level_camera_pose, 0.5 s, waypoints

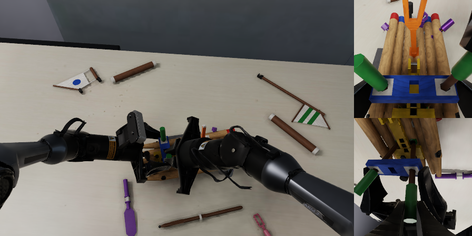R -12 584 278, -55 79 29, -16 24 -96, 12. L -39 640 323, 85 50 18, 21 -1 -98, 83. Camera 734, 0 83 55, 100 0 0
R497646320445579529484524404012 L490660331585550518521499402083

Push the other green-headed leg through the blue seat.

R497649320445579527485523404000 L490660331585549518520500402043
